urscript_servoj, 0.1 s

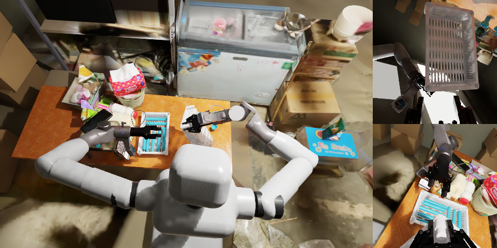R joints 66 46 -72 -106 38 10 49, 358 56 301, -8 87 -48, 91 26 32, 22. L joints -86 75 125 -91 84 11 69, 342 187 248, 11 -99 -8, 86 13 -49, 50. Camera -125 30 1257, 46 2 -89, 7 -100 1
servoj([1.1586, 0.8014, -1.2493, -1.8451, 0.6579, 0.1702, 0.8630]) # right
rq_move(176) # right
servoj([-1.5063, 1.3063, 2.1828, -1.5898, 1.4684, 0.1868, 1.2075]) # left
rq_move(75) # left

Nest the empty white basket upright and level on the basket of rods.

servoj([1.0705, 0.8538, -1.1999, -1.7848, 0.7486, 0.0162, 0.8355]) # right
rq_move(255) # right
rq_move(74) # left
